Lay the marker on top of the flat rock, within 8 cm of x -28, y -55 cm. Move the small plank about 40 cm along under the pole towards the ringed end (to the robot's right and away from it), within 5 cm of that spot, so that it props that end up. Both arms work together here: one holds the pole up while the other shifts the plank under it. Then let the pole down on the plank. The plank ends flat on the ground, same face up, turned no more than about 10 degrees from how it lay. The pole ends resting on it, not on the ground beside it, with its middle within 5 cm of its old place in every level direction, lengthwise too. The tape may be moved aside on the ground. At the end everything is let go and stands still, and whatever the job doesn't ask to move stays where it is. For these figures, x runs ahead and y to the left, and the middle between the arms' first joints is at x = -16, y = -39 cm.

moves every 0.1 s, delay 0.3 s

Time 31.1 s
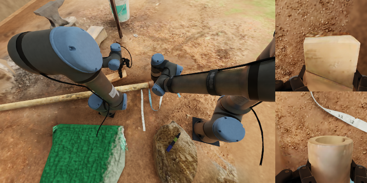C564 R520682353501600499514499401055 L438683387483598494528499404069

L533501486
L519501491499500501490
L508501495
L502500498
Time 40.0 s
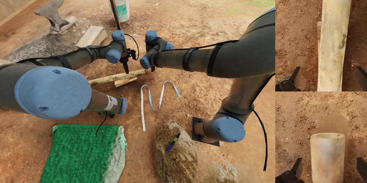C564 R514669390502600499520498402087 L457659382493600498527500404087

R499489500
R499495500
hold
hold
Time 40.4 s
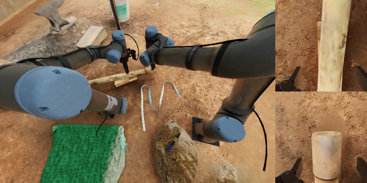C564 R514663390502600499520498402087 L457659382493600498527500404087

hold
hold
hold
hold
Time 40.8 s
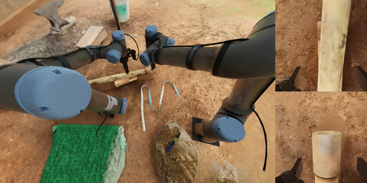C564 R514662390502600499520499402087 L457659382493600498527500404087

hold
hold
hold
hold
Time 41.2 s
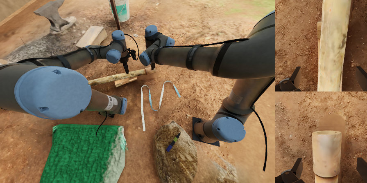C564 R514662390502600499521499402087 L457659382493600498527500404087

hold
hold
hold
hold
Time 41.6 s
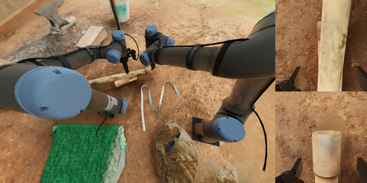C564 R514662390502600499521499402087 L457659382493600498527500404087

done
